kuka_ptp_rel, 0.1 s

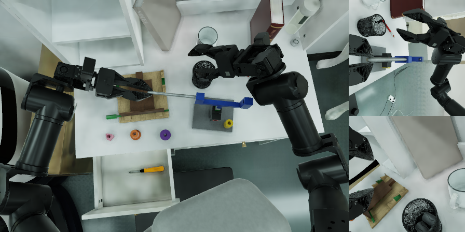R joints -29 -27 20 -100 -150 11 -71, 534 -57 228, 34 67 -66, -66 -33 -68, 55. L joints -39 43 -38 -80 32 3 -83, 446 98 229, -20 -92 -34, -98 21 0, 10. Camera 201 41 1003, 20 -2 -98, -10 -99 0

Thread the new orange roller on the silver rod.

R: PTP_REL {A1 0.05, A2 -0.07, A3 0.70, A4 -3.05, A5 1.82, A6 0.03, A7 -0.01}
R: GRIP(56.4)
L: GRIP(0.0)
